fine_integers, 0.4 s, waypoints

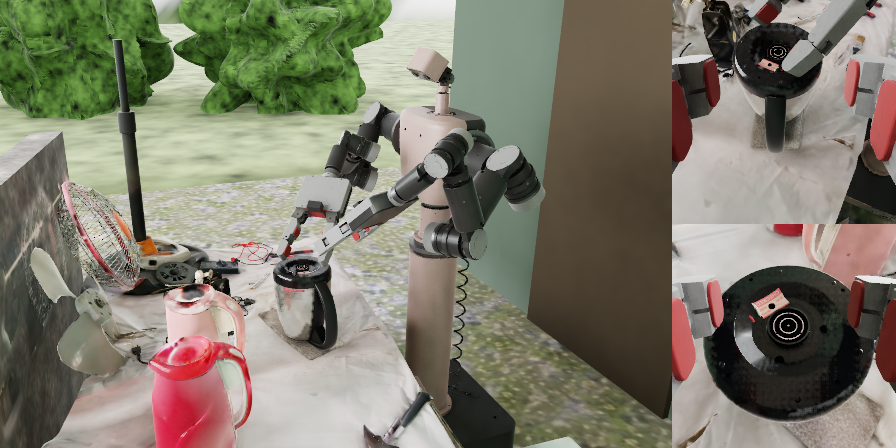R 497 152 249, 51 57 -64, 73 -69 -3, 106. L 438 279 337, 26 -72 -64, -94 -34 0, 106. Camera 959 1676 930, -33 -88 -34, -94 35 0
49710,15237,24904,-23613,-10014,-10815,10582,43798,27851,33651,20264,-14310,9455,10600

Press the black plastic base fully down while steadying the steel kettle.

49710,15237,24904,-23621,-9994,-10811,10597,46280,25076,18277,18856,-14113,10470,10600
